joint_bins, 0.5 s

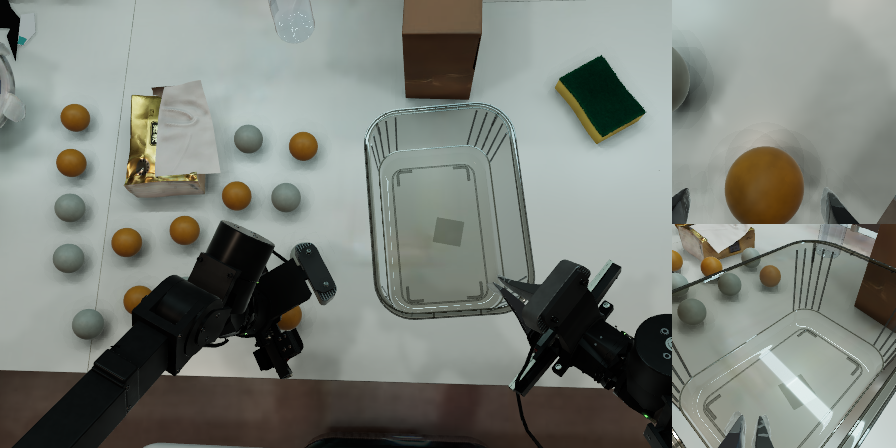R joints 22 59 20 13 -25 -13, 267 -114 135, 60 71 -37, 77 -64 2, 6. L joints -26 84 50 -42 8 35, 247 152 43, 12 -24 -96, -88 -48 1, 59. Camera 150 9 845, 25 9 -96, 3 -100 -8

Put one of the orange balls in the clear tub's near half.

128 128 128 127 128 128 17 128 133 123 138 129 129 76
